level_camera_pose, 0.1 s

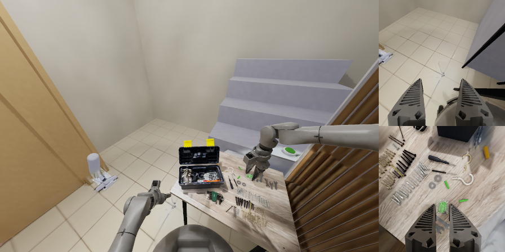R 385 637 410, -1 100 -1, -27 1 96, 44. L -201 846 392, 1 87 50, 100 -1 -1, 119. Base. Camera 653, 0 54 84, 100 0 0
R596659352499600499473501596044 L450711348501587550600499499119 B500500500

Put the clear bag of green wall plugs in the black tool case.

R596659352499600499473501596035 L450711348501587550600499499120
